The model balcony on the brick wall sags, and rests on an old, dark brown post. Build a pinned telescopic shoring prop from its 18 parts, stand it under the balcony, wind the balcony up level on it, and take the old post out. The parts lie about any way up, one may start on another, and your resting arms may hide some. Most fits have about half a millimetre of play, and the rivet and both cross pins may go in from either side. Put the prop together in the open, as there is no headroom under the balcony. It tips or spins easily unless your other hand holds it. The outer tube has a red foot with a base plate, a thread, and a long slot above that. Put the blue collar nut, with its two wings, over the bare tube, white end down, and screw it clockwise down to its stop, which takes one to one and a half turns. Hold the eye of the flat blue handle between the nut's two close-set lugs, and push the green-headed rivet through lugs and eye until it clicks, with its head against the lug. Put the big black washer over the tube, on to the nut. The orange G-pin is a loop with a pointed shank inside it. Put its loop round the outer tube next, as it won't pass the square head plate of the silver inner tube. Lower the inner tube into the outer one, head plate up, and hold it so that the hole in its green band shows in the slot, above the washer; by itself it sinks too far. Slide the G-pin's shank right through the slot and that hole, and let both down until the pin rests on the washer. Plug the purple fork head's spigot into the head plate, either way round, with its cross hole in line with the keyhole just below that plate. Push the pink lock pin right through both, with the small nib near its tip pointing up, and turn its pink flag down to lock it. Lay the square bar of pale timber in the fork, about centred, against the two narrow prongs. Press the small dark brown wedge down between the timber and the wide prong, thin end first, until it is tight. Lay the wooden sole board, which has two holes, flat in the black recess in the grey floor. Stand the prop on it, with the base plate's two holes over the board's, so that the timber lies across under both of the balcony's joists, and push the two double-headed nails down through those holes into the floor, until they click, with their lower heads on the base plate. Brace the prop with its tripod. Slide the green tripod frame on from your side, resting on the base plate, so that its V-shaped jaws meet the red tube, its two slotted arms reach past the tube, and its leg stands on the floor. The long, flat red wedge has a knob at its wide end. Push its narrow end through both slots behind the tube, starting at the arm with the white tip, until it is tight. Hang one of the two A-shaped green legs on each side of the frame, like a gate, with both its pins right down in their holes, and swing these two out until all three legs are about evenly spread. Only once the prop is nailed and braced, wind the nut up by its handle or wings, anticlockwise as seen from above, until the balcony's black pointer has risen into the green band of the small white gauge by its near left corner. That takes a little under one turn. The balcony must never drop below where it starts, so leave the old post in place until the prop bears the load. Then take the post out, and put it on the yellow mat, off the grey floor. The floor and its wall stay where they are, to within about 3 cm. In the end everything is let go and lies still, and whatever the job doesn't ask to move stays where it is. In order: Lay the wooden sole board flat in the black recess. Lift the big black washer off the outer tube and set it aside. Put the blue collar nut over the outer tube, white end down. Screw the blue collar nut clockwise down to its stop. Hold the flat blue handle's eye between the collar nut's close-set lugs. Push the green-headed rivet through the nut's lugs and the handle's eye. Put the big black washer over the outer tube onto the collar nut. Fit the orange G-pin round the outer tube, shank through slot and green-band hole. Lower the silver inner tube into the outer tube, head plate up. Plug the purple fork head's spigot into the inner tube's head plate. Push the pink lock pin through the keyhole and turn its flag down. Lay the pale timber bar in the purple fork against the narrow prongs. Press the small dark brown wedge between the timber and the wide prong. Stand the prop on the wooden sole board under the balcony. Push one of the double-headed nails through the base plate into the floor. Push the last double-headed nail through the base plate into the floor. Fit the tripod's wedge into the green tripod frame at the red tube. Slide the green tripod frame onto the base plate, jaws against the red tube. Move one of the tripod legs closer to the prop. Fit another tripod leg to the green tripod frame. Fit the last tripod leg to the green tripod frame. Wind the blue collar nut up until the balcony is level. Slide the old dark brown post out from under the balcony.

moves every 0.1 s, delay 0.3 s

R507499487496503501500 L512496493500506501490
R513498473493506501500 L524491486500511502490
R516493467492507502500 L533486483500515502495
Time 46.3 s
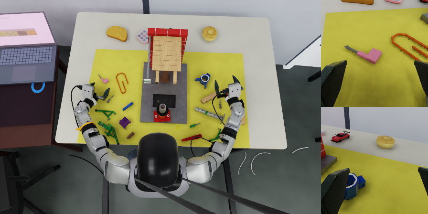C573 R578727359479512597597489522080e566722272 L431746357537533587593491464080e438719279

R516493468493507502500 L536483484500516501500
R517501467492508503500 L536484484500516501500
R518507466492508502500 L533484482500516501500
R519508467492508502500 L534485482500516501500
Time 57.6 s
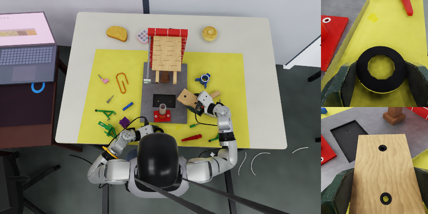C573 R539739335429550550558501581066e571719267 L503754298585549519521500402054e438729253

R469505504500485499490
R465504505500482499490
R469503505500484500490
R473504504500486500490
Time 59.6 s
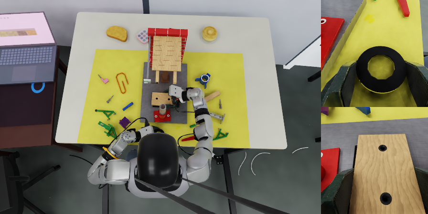C573 R506749340414550504506503600066e549716293 L504754297586548518521500402054e438729252

R496495502
R497496501
R498498501
hold
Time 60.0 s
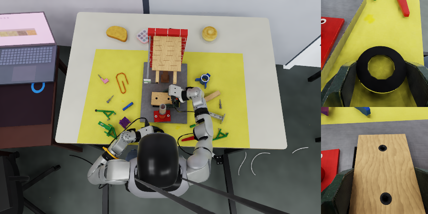C573 R505749340414551504505502600066e549716293 L504754297586548518521500402054e438729252

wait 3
R502501498 L500501500
R505502497 L500503500
R507503496 L500504500
R508504496 L500506501
R508503495 L500505501
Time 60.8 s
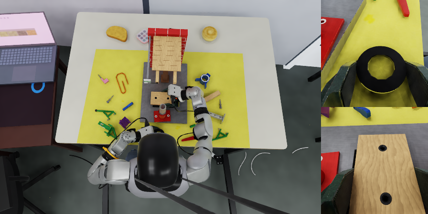C573 R505748340414550503505501600066e548715293 L504754297586548518520500402054e438729252

R506501497 L500505500
R504500499 L499505500
R503500500 L498505500
R503500500 L498505500
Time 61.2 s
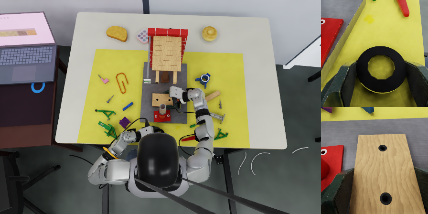C573 R507749338414550503504501600066e550716292 L504755297586547518520501402054e438729252

R503500500 L498505500
R503500500 L498505500
R502500501 L498504500
L498504500
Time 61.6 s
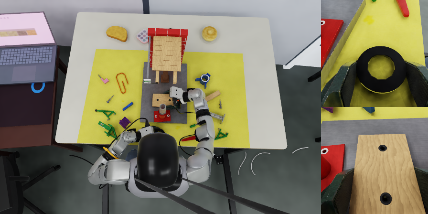C573 R507749338414550503504501600066e550717291 L504755297587547518520501402054e438729252

L498504500
L498504500
L498504500
L498504500
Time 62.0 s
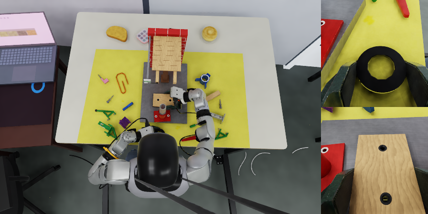C573 R507749338414550503505501600066e551717291 L504755297587547518520501402054e438729252

L498504500
L498504500
L498504500
L498504500498499501514
L498504500499499501512
L498504500498499501509
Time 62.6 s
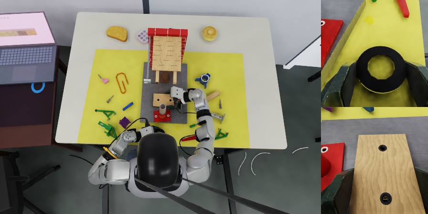C573 R508749338414550504505501600066e551717291 L504755297587547518520501402054e438729252

L498504497
L498504497
L498504497
L498504497
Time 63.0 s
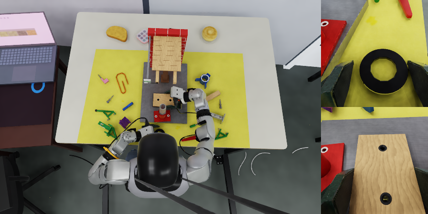C573 R508749338414550504505501600066e551717291 L504754298586546520521502402064e438729252

L498504497
L498504497
L498504497
L498504497
L498504497
L498504497
L498504497
L498504497
L498504497
L498504497
L498504497
L498504497
R500503500 L498504497
R500505500 L498504497
R500507500 L498504497
R500507500 L498504497
R500505500 L498504497
R500503499 L498504497
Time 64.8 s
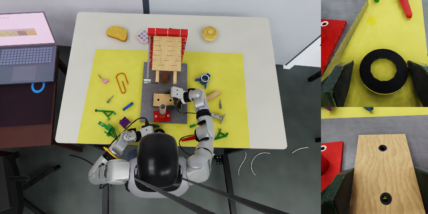C573 R508750338414550504505501600066e550717292 L504755298587546520521502402064e438729252

R500503499 L498504497
R500503499 L498504497
R500503499 L498504497
R500503499 L498504497
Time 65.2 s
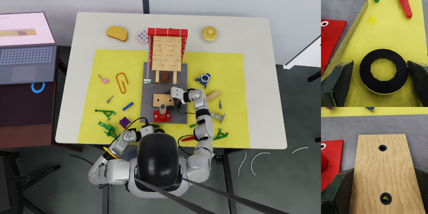C573 R508751338413550503504500600066e549716292 L504755298587546520521502402064e438729252

R500503499 L498504497
R500503499 L498504497
R500503499 L498504497
R500502500 L498504497
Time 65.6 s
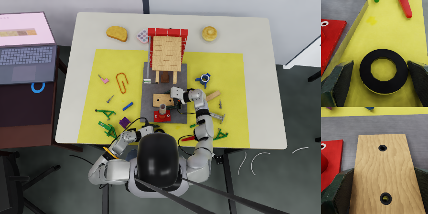C573 R508751338413550503504500600066e549716292 L504755298587546520521502402064e438729252

R500502500 L498504497
R500502499 L498504497
R500502500 L498504497
R500502500500500500514 L498504497
R500502499500500500512 L498504497
R500502499500500500510 L498504497
R500502497 L498504497
R500502497 L498504497
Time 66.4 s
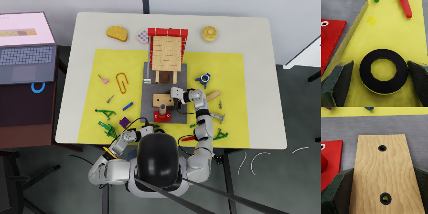C573 R508751339413549505505500600071e549716292 L504755298587546520521502402064e438729252

R500502497 L498504497
R500502497 L498504497
R500502497 L498504497
R501501498 L498504497
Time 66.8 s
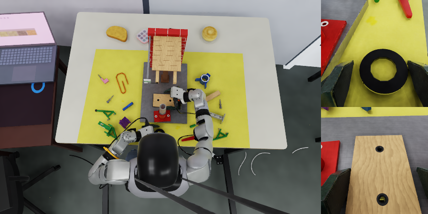C573 R507751339413549505505499600077e549716292 L504755298587546520521502402064e438729252

R501502499 L498504497
R501501499 L498504497
R501502499 L498504497
L498504497
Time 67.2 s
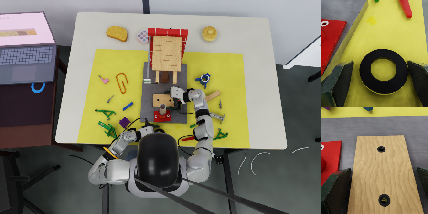C573 R507751339413549504505499600077e549716292 L504755298587546520521502402064e438729252

L498504497
L498504497
L498504497
L498504497
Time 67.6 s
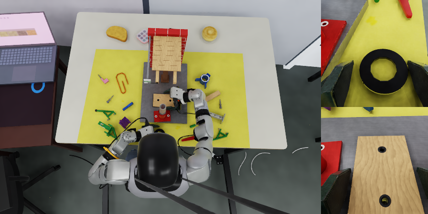C573 R507751338413549504504500600077e549716292 L504755298587546520521502402064e438729252

L498504497
L498504497
R507493499 L491501496
R512484499 L484497494
R516478500500502499500 L479493494
R516473504501504500500 L479490496
R517475508501512501500 L487491498
R520480511501518501500 L496491500
R522484513501522500461 L502492500
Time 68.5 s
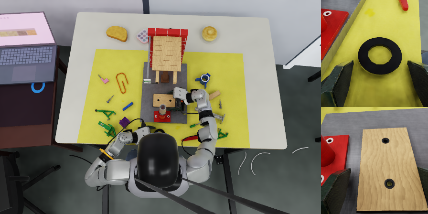C573 R512749337415553503505503600077e554717289 L499755296585549518521500402064e436727249

R523483516502523500461 L503492500
R524484516501524499475 L503492500
R525485516501524499493 L503492500502502498500
R526485515501524499500 L502494501
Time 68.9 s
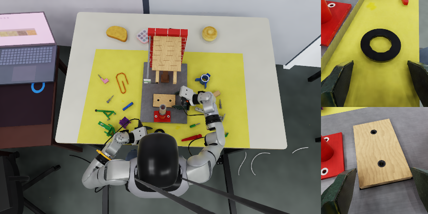C573 R520747338419555518525506597054e561718284 L496755295584551519522499403064e434725248

R527486515502524499500 L502496501
R528485515502524498500 L501497501
R529486515501524498500e509495494
R530486515501524497500e507495496
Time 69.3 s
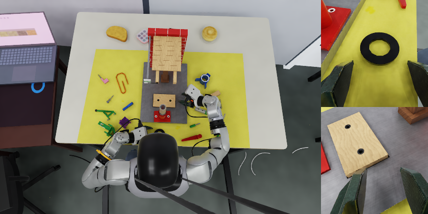C573 R529746341429559538552508585038e565718279 L496753295585549518521500402064e434725248

R529488513500524498500
R529489513501524498500
R529489512501524498500
R530490512500524497500
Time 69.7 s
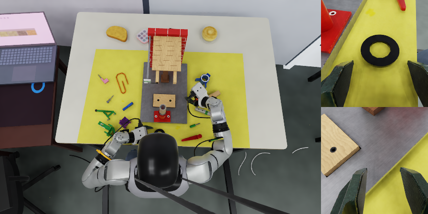C573 R538745345445563554574507567038e567718277 L496752295585549518521500402064e434725248

R530490512500525497500
R530492512500524497500
R528492511501522497500
R523492509502517498500
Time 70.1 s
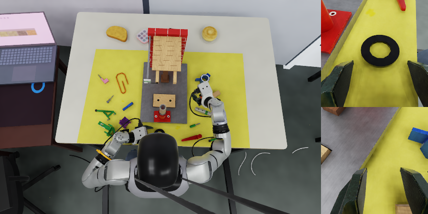C573 R548745347464567565590505544038e566719276 L496752295585549518521500402064e434725249

R519496508502513498500
R517499507502511498500
R514499507502509498500
R512498507502508498500
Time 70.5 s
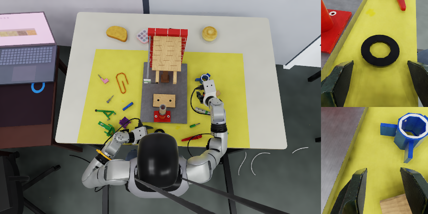C573 R554746349481570569597504523038e563721278 L496752295585549518521500402064e434725249

R511498507502507498500
R511497507503507499500
R511497507503506499500
R510495507503506499500
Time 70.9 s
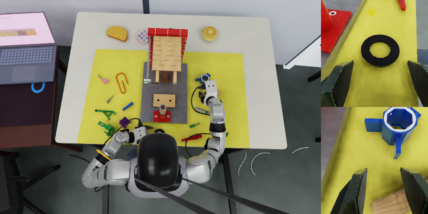C573 R558748350488571569599503514038e561722279 L496752295585549518521500402064e434725249

R508495506503504499500
R505492506503503499500
R504491505504502499500
R504491505503501499500
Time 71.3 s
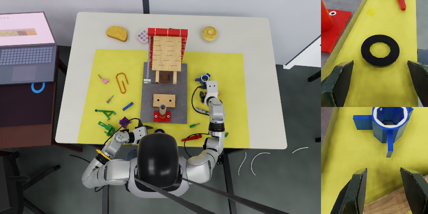C573 R560750351492572569600502509038e560723279 L496752295585549518521500402064e434725249

R503491505503501499500
R503493504
R503495502
R502496502
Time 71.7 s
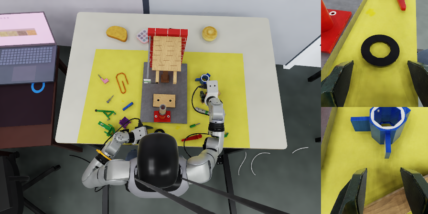C573 R560750351493571570600502507038e560723279 L496752295585549518521500402064e434725249

R501497501
hold
hold
hold
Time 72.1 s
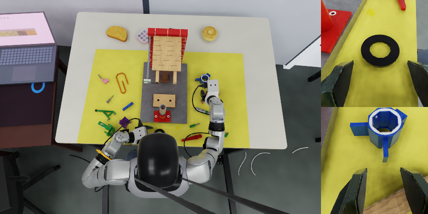C573 R561749352494570571600502507038e560723279 L496752295585549518521500402064e434725249

hold
R501504506500500499480
R501507511500500498480
R501510513499500498490
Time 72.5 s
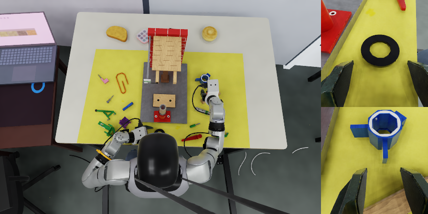C573 R561748352494570571600501507038e560722280 L496752295585549518521500402064e434725249

R499511510
R498509507
R497509506
R496509506499500500500
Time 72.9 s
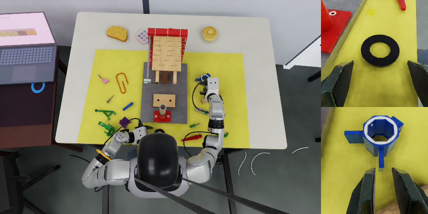C573 R562749355497569572600499506019e560721281 L496752295585549518521500402064e434725249

R496509506
R496508506
R497506504
R496504502
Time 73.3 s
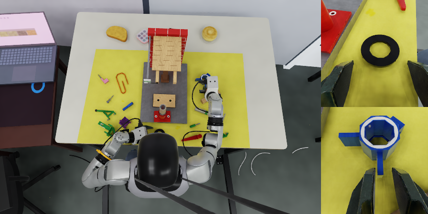C573 R562752358497570572600499505019e559720283 L496752295585549518521500402064e434725249

R496503501
R495502501
R495502501
R495502501
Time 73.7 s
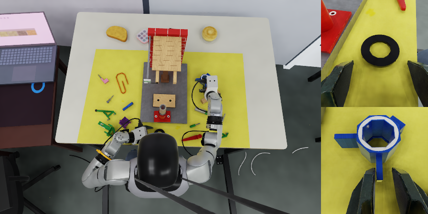C573 R563753359498570571600498504019e558720284 L496752295585549518521500402064e434725249

R497501500
hold
hold
R499500500500499500480
